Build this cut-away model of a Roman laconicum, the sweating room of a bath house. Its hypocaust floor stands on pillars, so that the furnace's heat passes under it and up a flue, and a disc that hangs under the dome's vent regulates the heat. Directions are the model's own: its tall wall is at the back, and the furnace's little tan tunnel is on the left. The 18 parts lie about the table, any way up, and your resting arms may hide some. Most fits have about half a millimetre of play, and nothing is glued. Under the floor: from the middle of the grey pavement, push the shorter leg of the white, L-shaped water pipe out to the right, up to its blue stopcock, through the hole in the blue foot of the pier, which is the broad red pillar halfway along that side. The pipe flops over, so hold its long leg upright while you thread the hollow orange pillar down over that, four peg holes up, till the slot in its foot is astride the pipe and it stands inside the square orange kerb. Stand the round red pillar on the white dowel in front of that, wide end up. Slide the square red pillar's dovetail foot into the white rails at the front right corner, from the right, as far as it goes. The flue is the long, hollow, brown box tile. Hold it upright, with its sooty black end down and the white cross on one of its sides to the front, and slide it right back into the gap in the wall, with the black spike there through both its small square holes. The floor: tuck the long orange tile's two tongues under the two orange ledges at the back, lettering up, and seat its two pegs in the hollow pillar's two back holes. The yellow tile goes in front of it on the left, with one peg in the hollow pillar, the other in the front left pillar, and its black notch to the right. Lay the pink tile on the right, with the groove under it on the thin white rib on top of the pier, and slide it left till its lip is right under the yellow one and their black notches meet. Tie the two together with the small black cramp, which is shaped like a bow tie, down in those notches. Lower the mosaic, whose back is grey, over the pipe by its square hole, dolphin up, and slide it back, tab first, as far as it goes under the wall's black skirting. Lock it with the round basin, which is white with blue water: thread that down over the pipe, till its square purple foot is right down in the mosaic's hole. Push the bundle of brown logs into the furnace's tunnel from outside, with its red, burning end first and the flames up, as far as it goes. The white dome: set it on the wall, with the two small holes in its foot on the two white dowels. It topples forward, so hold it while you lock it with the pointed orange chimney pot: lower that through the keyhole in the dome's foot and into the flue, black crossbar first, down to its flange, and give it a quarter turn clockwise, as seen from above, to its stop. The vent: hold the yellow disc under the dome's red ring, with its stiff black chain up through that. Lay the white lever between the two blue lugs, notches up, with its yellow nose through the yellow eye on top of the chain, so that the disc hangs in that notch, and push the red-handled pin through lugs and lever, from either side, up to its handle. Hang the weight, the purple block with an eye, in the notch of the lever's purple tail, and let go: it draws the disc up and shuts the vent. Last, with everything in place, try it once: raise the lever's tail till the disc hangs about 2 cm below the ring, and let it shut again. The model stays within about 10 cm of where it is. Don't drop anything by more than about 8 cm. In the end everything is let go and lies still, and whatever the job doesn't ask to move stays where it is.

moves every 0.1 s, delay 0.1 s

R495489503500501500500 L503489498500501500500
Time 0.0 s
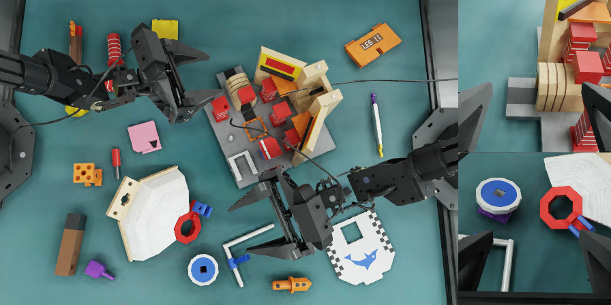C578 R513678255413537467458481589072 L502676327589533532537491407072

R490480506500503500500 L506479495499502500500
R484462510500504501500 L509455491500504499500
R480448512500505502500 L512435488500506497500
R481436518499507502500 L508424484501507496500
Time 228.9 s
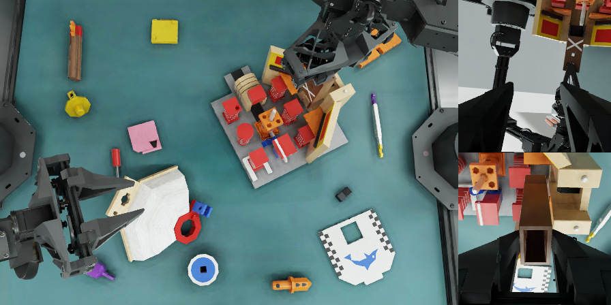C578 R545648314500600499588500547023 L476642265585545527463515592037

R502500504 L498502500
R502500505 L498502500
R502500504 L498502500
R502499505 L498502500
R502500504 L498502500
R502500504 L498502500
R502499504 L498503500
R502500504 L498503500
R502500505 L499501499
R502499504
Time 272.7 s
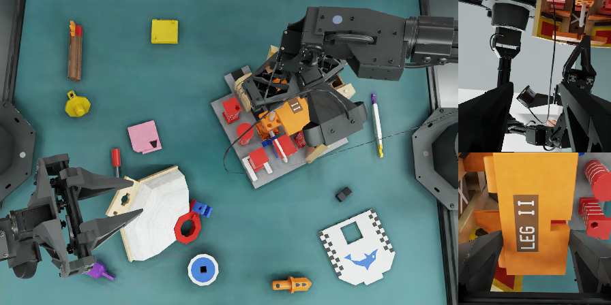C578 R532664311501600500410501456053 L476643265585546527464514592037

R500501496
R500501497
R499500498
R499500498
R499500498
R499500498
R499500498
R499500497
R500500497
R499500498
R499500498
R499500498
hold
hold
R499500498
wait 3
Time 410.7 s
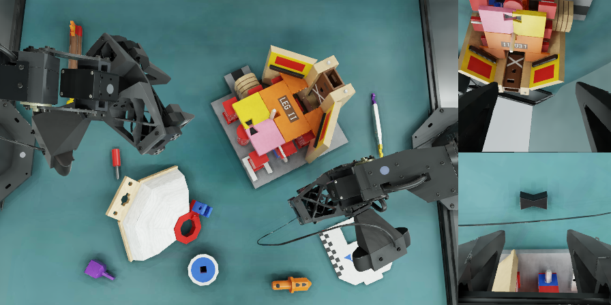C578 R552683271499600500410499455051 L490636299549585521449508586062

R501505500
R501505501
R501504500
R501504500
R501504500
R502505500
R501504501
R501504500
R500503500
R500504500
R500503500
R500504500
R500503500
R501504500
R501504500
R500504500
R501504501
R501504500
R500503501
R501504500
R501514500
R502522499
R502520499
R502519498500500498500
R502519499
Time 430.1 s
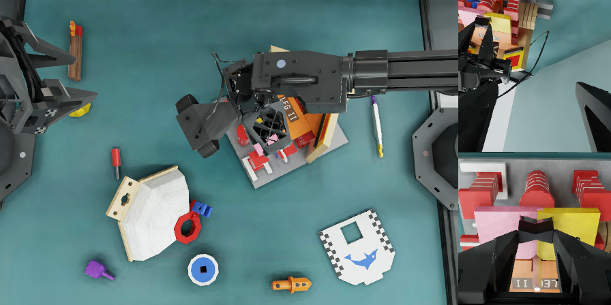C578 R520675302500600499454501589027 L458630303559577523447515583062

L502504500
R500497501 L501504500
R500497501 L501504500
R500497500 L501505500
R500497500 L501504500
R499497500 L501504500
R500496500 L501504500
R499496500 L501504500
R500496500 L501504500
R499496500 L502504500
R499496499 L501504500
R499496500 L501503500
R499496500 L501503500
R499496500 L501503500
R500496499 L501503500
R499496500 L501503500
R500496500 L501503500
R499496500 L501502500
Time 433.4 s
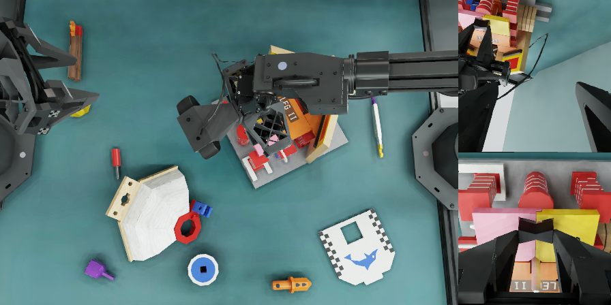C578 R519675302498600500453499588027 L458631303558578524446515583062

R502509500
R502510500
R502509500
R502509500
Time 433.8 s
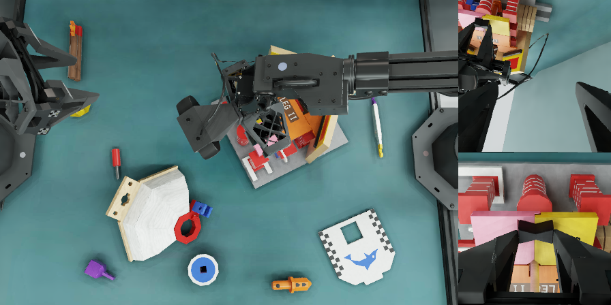C578 R519675302498600500453499588027 L458631303558578524446515583062

R503510500
R503510500
R503509499
R502510500
R502509500
R503509500
R503509500500501497490
R503509500
R503509500
R504509500500500497490
R504509499500500497490
R505509499500500496490
R505509500500500496490
R505509500500501496490
R505510500500501496490
R504510499500500496490
R502509500
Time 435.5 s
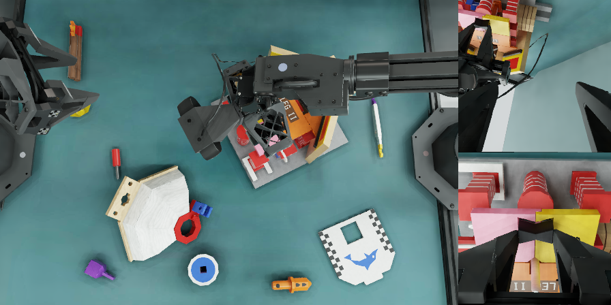C578 R520675302500600501453499588027 L458631303558578524446515583062

R502508499
R501508499
R502508500
R502508500
R502508499
R502508500
R502508500
R502508500
R502508499
R502508500
R502508500
R502507500
R502508499
R502507499
R502507500
R501506500
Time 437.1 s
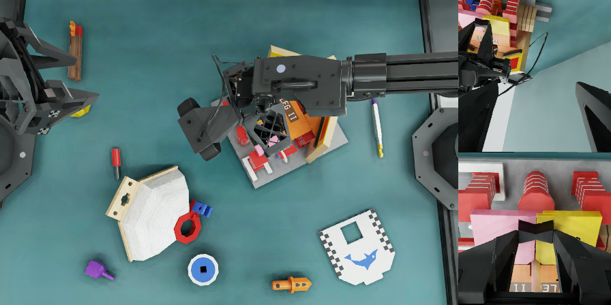C578 R520676302500600501453500588027 L458631303558578524446515583062

R502505500
R501505500
R501504500
R502505500
R501505500
R502505500
R502504500500501499514
R502505499500501499508
R502505500500501499506
R502505501
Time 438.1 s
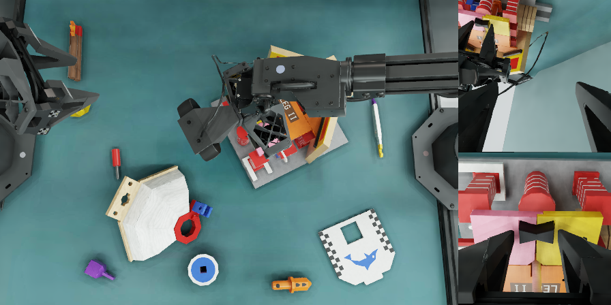C578 R520677302500600501453500588035 L458631303558578524446515583062

R501504501
R502504501
R501493500
R501483500
R500472497500499500532
R498464496500497502532
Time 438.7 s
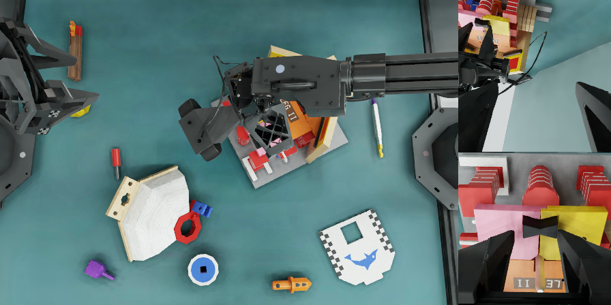C578 R522674302504600500453502588048 L458631303558578524446515583062

R502464479501487503519
R508469462501477504500
R515480446501467504500
R523491439501463502500
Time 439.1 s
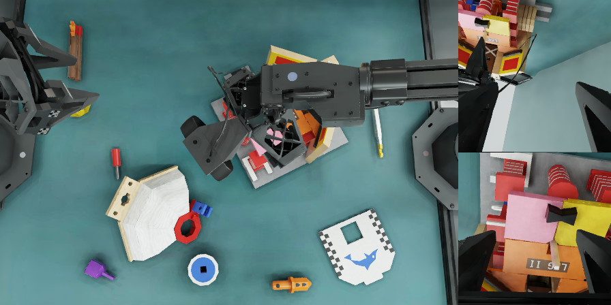C578 R524666291501600501434500575067 L458631303558578524446515583062

R530503440501461501500
R533509444501462501500
R537514450501462501500
R540518453501462501500
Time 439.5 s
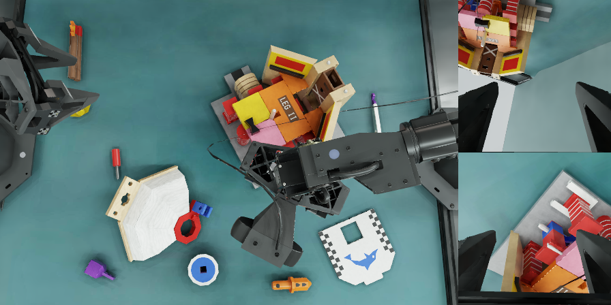C578 R535669270500600502406500534067 L458631303558578524446515583062

R544519458500461501500
R546520460500461501500
R545518467501464501500
R542517472501467500500
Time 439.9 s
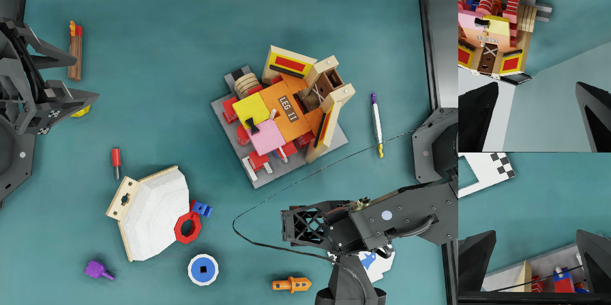C578 R551675255498600502401499486067 L458631303558578524446515583062

R532518482501476500500
R523519490500483500500
R512520497500491500500
R507521500500496500500
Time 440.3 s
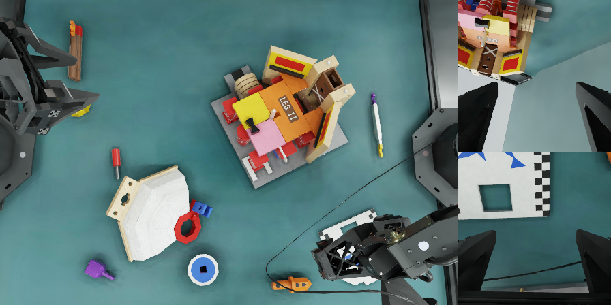C578 R560681250497600502407498463067 L458631303558578524446515583062

R503515501
R503511502
R503507501
R503506502
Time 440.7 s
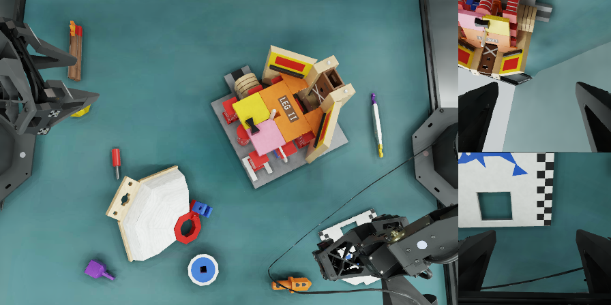C578 R560684250496600501408497462067 L458631303558578524446515583062

R503505502
R502504501
R502505502
R502505502
R503505502
R502505502
R503505502
R502505501
R503505502
R503505502
R502505501
R503505502
R502504502
R502504501
R502504502
R503505502
R502504502
R502504502
R502504502
R502504501
R502504502
R502513502500500497500
R503523503500500496500
R502520503500500497500
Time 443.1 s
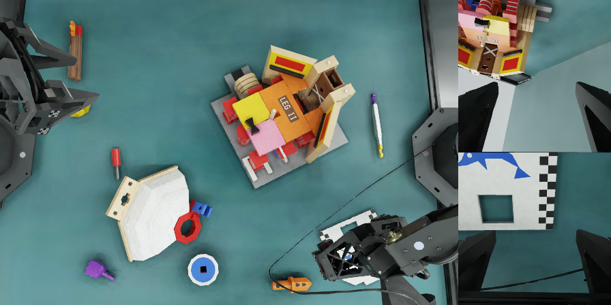C578 R561687250498600501408499461067 L458631303558578524446515583062

R501519504
R501518503500501498500
R501518503
R501514504500501497500
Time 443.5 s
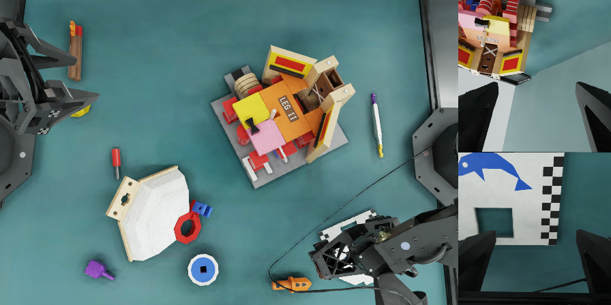C578 R561693250499600501408500461067 L458631303558578524446515583062

R501512503
R501512504
R501512504
R501511504
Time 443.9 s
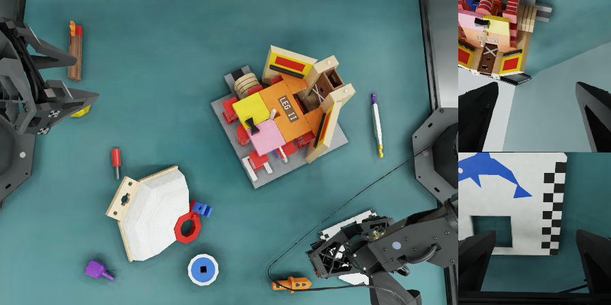C578 R561696250501600500408501460067 L458631303558578524446515583062

R501510504
R501510504
R501507503
R501505503
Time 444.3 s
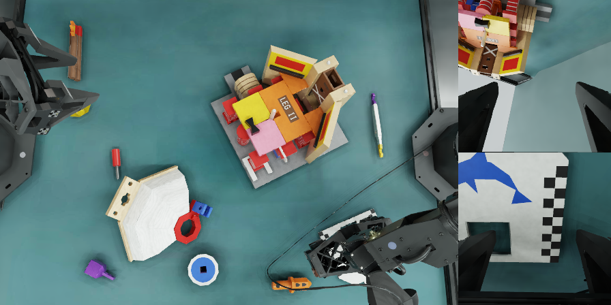C578 R561698250501600500408501460067 L458631303558578524446515583062

R501504503
R502503504
R501503503
R501503504
R501503503
R501503503
R501502503
R501502503
R502503504
R502503504
R501502503
R502503504
R502503504
R502502504
R502503504
R501503503
R501502503
R501502503
R502502504
R502503504
R502503504
R501502503
R502502504
R501502504500501500460
R501503503500500499460
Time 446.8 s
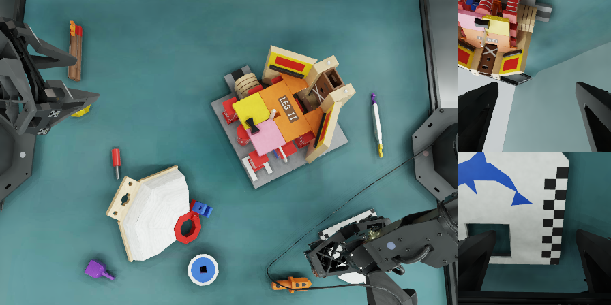C578 R561698250501600500408501460053 L458631303558578524446515583062

R501502504500501499460
R501502503500501499460
R501502504500501500460
R501502503500501500460
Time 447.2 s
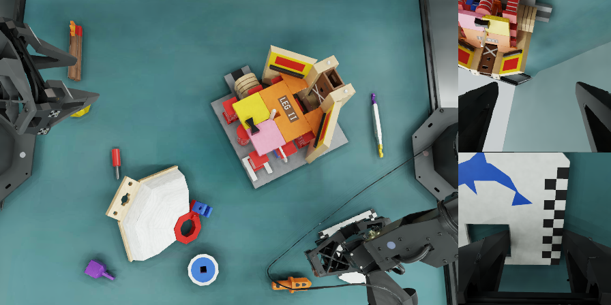C578 R561698250501600500408500460043 L458631303558578524446515583062

R501502503
R500502504
R501502504
R501502503
R500502504
R501502503
R501502504
R500502504
R500502504
R501495503501497499490
R501489502500494499490
R499489501500488500490
R497491498499484501490
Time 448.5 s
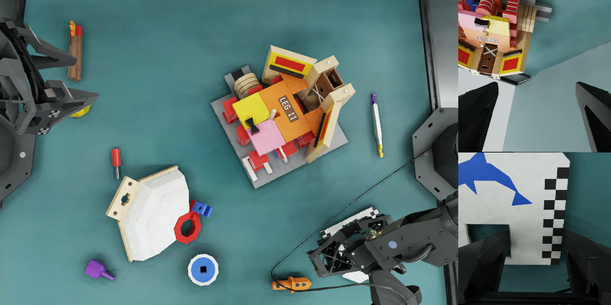C578 R562697250502600501412503453043 L458631303558578524446515583062

R495493497499481502490
R495493497499481502490
R494493496499481502490
R495494496499481501490
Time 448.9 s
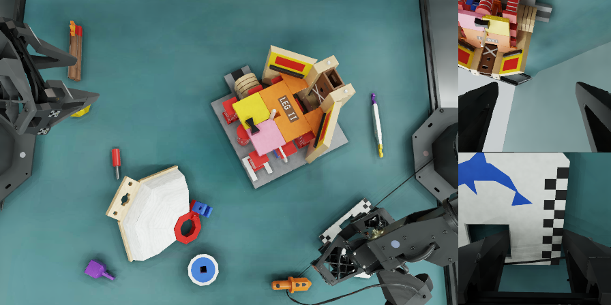C578 R562696250502600501426502432043 L458631303558578524446515583062

R496496495499480501490
R496498495499481501490
R496500496500481501490
R497501496500481501490
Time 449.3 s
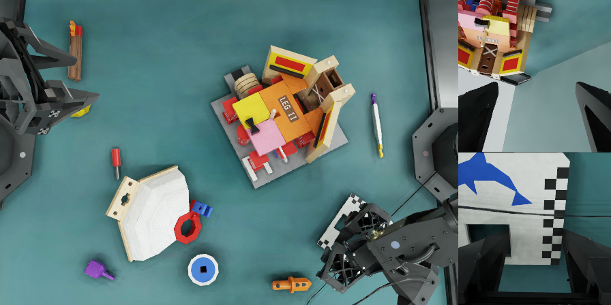C578 R561696249501600500446501416043 L458631303558578524446515583062

R497502497500483500490
R498502497500485500490
R498502498500490500490
R497501497500493500490
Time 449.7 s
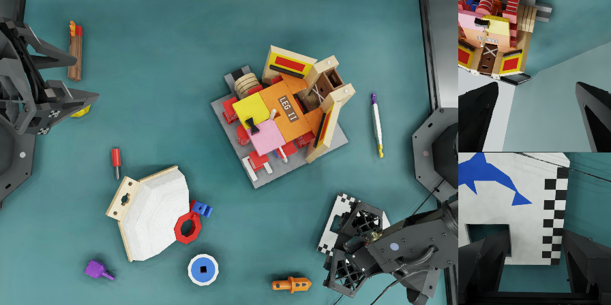C578 R561696249501600500463501407043 L458631303558578524446515583062

R498501498500496500490
R498500498
hold
hold
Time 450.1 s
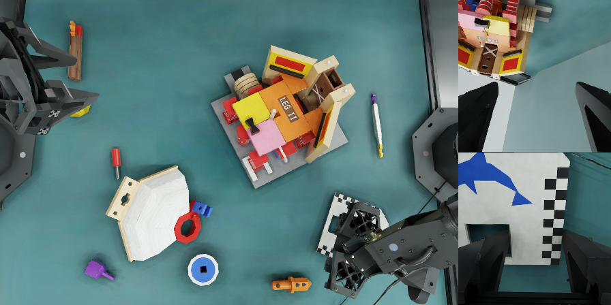C578 R561696248501600500466501406043 L458631303558578524446515583062

hold
hold
hold
hold
hold
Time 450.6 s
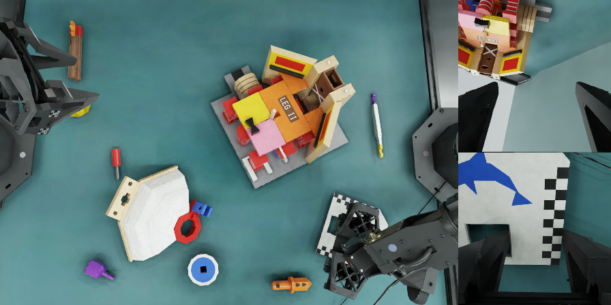C578 R560696248501600500466501406043 L458631303558578524446515583062

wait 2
R500502500
R500504500
R501505500
R501506501
R502506501
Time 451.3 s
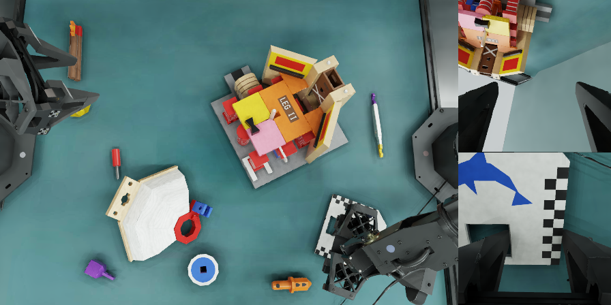C578 R560698248501600500466500406043 L458631303558578524446515583062

R502506502
R502504502
R503503503
R500500500
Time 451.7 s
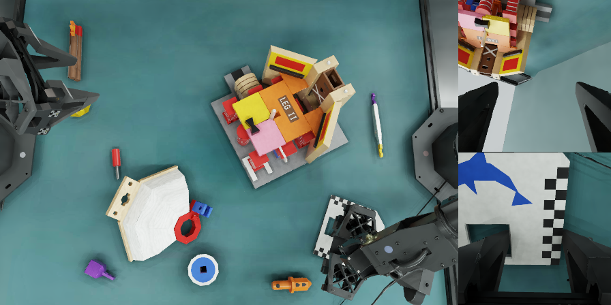C578 R560698247501600500466500406043 L458631303558578524446515583062

hold
hold
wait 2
R500500500499500501514
R500500501500500501514
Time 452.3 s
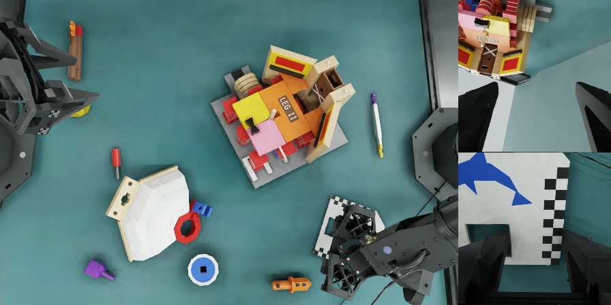C578 R560698247501600500466500406043 L458631303558578524446515583062

R501500500500500500512
hold
hold
R501500502
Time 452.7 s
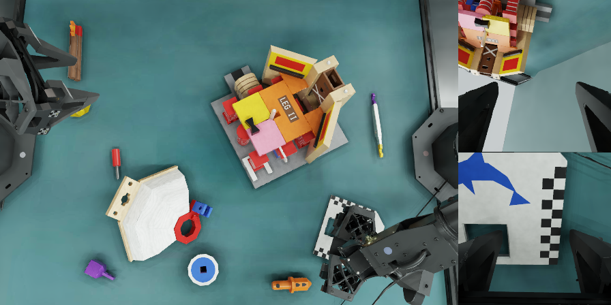C578 R559698247501600500466500406056 L458631303558578524446515583062

hold
R500489501
R500479501
R498471501500504500512
R497468501499508500512
R495475502499520499506
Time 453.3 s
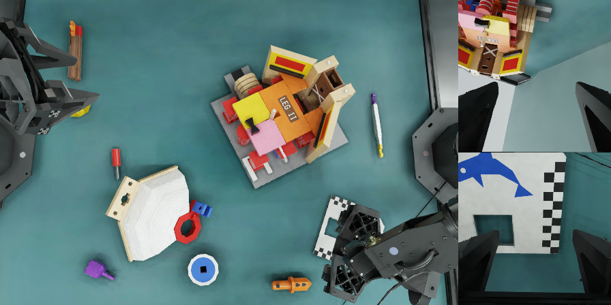C578 R560691247503600501463502407067 L458631303558578524446515583062

R494482503500530497500
R493489504501536495500
R492493505501538494500
R493497505502539494500
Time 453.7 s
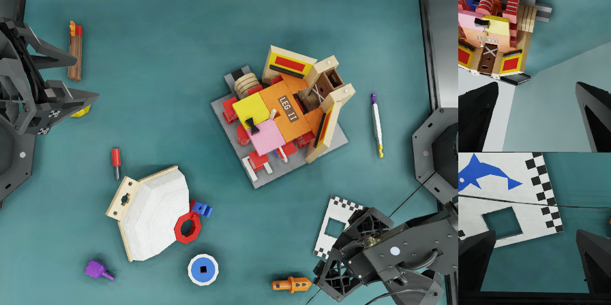C578 R559687247508600500430506429067 L458631303558578524446515583062

R494498505502540493500
R493497504503539493500
R494498504503539493500
R494498504504539493500
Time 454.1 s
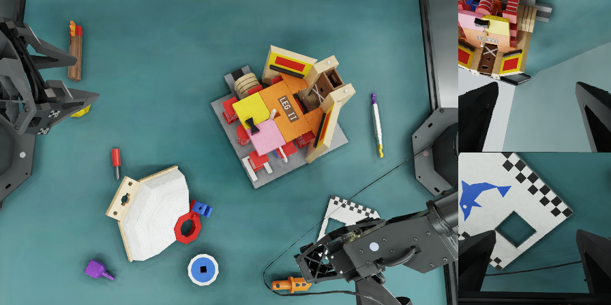C578 R557687249516599500405515472067 L458631303558578524446515583062

R494497504504539493500
R494497504505538493500
R493496503505539493500
R493496503506539492500
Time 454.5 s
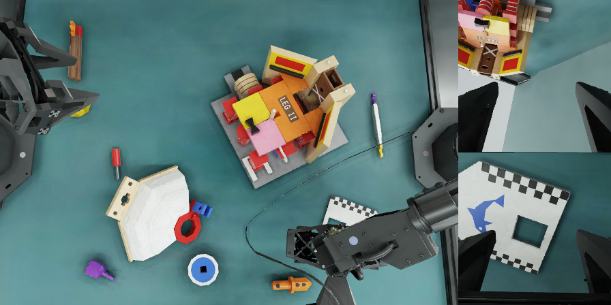C578 R556686249524597498405524521067 L458631303558578524446515583062

R494496503507538492500
R493495503507538492500
R493496503507538492500
R492495503508538492500
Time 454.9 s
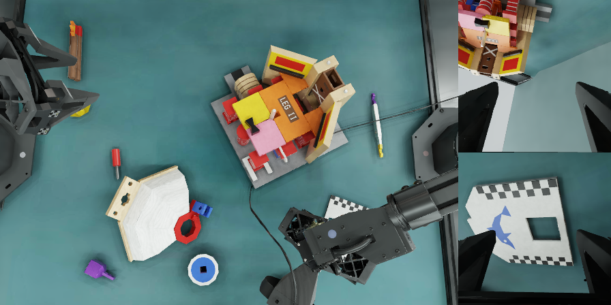C578 R555685250532595495429527565067 L458631303558578524446515583062

R491494503509538492500
R492494503509537491500
R492494503509537491500
R491494503510537490500
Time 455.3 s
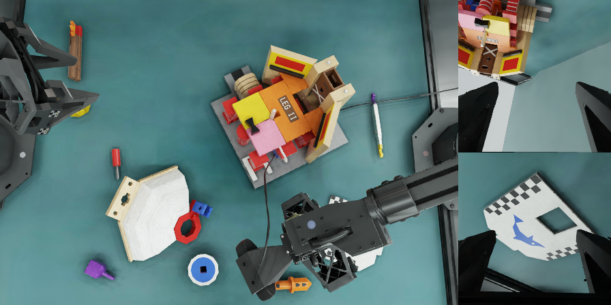C578 R553684250539592491469522593067 L458631303558578524446515583062

R491494503511537490500
R491494504511535490500
R491494503510533490500
R494498503509527492500
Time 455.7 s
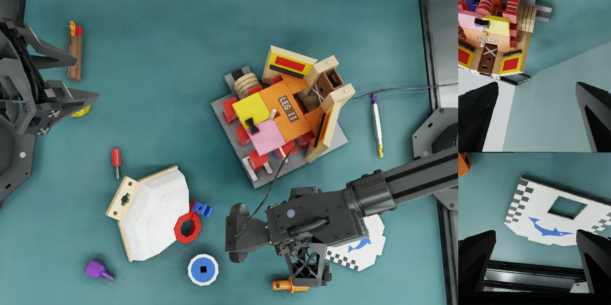C578 R551683250546588487515507599067 L458631303558578524446515583062

R497502502507522494500
R502508500504514497500
R505513499502508498500
R505510501501504499500
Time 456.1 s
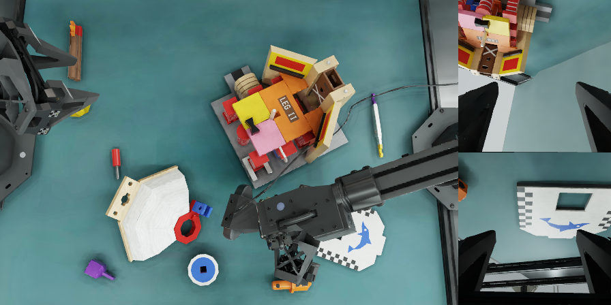C578 R551686250548586483533500594067 L458631303558578524446515583062

R504505502
R502500502
R502500502
R502500502
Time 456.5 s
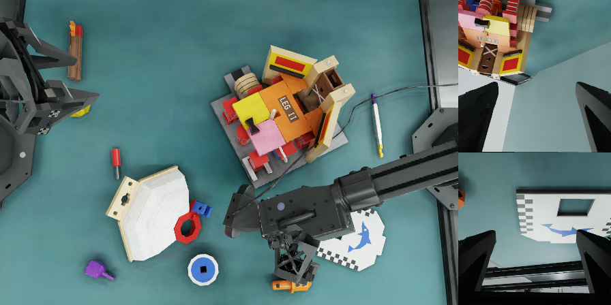C578 R552687250548586483534499594067 L458631303558578524446515583062

R502500502
R503500502
R503499502
R503499503
R502500503
R502499502
R502499503
R502499502
R502499502
R502499502
R502500503
R502499502
R502499502
R502499503
R502499502
R502499502
R502499502
R502499503
R502499502
R502500503
R507507501
R511514500
R510512500
R510512499
R510511499500501500500
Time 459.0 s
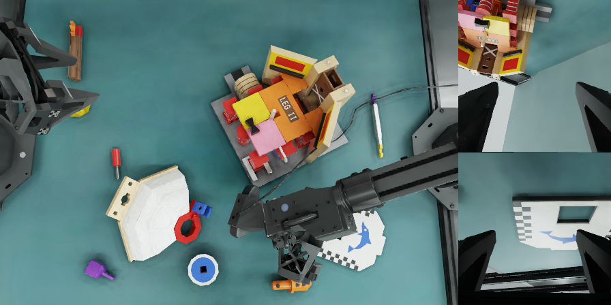C578 R554691249548586483535499594067 L458631303558578524446515583062

R510512499
R509508499
R508507500
R507507500
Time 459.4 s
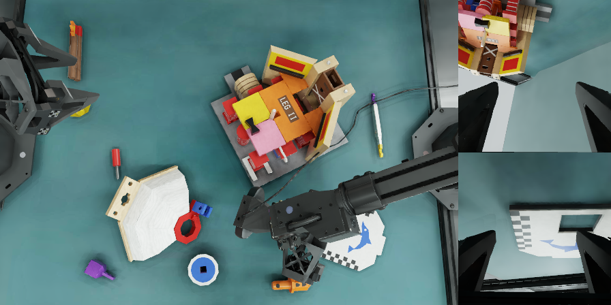C578 R556695248547586482536499593067 L458631303558578524446515583062

R507507500
R507507500
R507506500
R506505500
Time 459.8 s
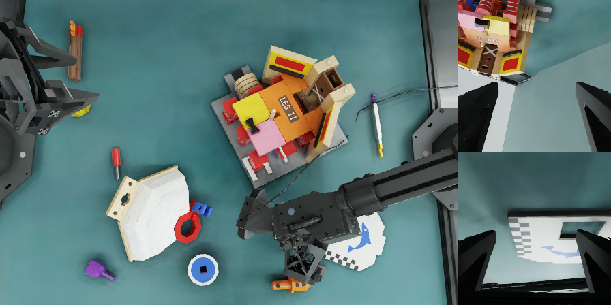C578 R557697248547586482536499593067 L458631303558578524446515583062

R505503500
R504502501
R504501501
R503500502
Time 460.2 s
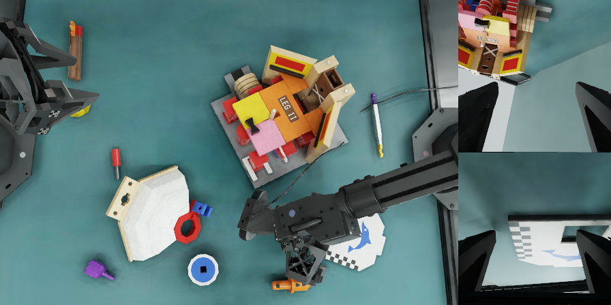C578 R558698248547586483536499593067 L458631303558578524446515583062

R504500501
R504500501
R504500501
R504500502
R504500502
R503499502
R503499502
R503500502
R503499501
R503500502
R502500501
R503500501
R503499502
R503499502
R503499502
R503499502
R503500502
R502499501
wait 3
R500499500500500501460
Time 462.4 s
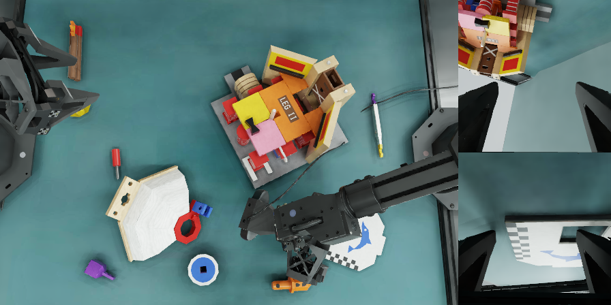C578 R558698248548586483536499593067 L458631303558578524446515583062

R500498500500500501460
R500498500500500501460
R500498501500500501460
R500499501500500501460
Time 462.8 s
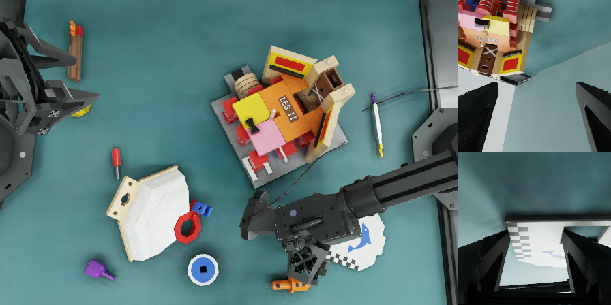C578 R559698248548586482536499593043 L458631303558578524446515583062

R500498501500500501460
R499498501
R499498500
R499498501
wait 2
R499498500
hold
R500489501
R500478500
R498470500
